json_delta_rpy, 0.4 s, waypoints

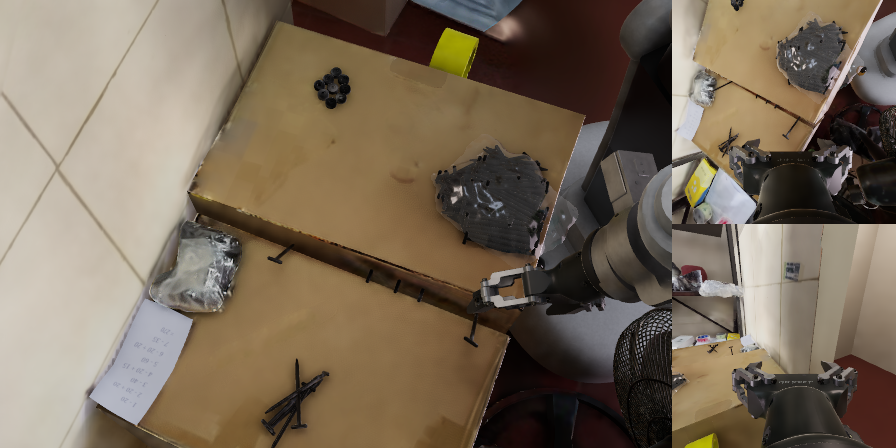R 422 -329 197, 93 28 -25, 29 -96 1, 102. L 465 208 117, 31 -18 -93, -89 29 -35, 102. Camera 744 373 961, -16 -37 -92, -92 40 0

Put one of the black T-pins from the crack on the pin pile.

{"left": {"position": {"x": 11.2, "y": -3.8, "z": -6.4}, "rotation": {"roll": 23.5, "pitch": 5.3, "yaw": -14.9}}}
